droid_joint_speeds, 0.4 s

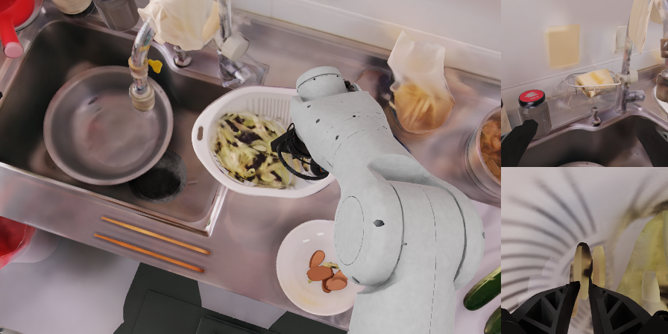R joints -161 100 106 -65 -22 -45 -3, 481 -44 41, -1 1 -100, -48 88 1, 12. L joints 108 -47 -148 -86 -25 23 -81, 365 499 281, 83 -49 -26, -51 -86 -1, 82. Camera 173 -25 937, 27 9 -96, 31 -95 0

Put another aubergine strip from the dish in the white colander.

[0.00, 0.00, 0.00, 0.00, 0.00, 0.00, 0.00, 0.87, 0.00, 0.00, 0.00, 0.00, 0.00, 0.00, 0.00, 0.00]
